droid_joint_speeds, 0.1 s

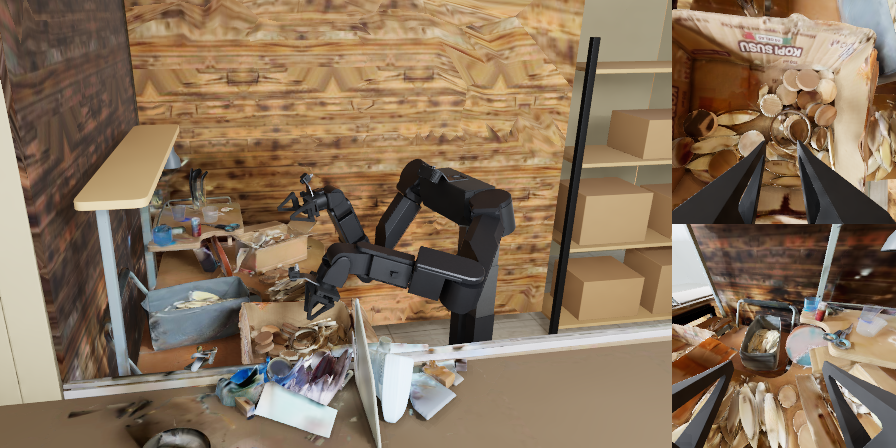R joints -33 5 0 -121 -9 0 76, 614 -202 241, 98 8 -20, 9 -100 0, 99. L joints 74 -41 -65 81 76 26 -73, 710 257 127, 43 -16 -89, -17 -98 9, 35. Torso joints 160. Base. Camera 1177 1532 864, -37 -86 -34, -92 39 0

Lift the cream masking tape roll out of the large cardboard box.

[0.00, 0.00, 0.00, 0.00, 0.00, 0.00, 0.00, 0.01, -0.31, 0.00, 0.02, -0.21, 0.04, -0.12, 0.14, 0.64, 0.000, 0.000, 0.000, 0.00]
